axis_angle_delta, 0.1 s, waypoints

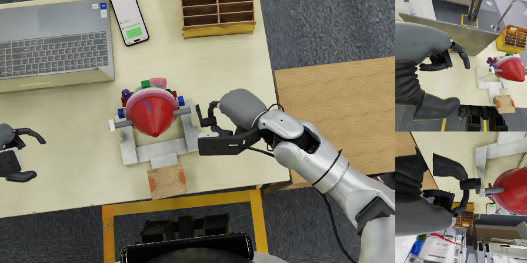R 372 -106 186, 3 54 -84, 99 9 9, 18, tips 66 98 110, 65 120 142, 46 91 76, 21 106 83, 1 113 79. L 325 281 267, -30 -67 -68, -95 28 15, 61, tips 63 -87 117, 60 -153 127, 32 -104 59, 13 -114 66, -8 -116 61. Camera 140 -43 1233, 20 -2 -98, -12 -99 0

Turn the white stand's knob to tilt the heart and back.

right position: 0.0 0.0 -0.1; rotation: 0.58 -0.47 0.66 0.4; gripper: 0.0; thumb: 0.0 0.0 0.0; index: 0.0 0.0 0.0; middle: 0.0 0.0 0.0
left position: 0.0 -0.1 -0.1; rotation: -0.87 -0.50 0.03 0.1; gripper: 6.4; thumb: 0.0 -0.1 0.0; index: 0.0 0.1 0.0
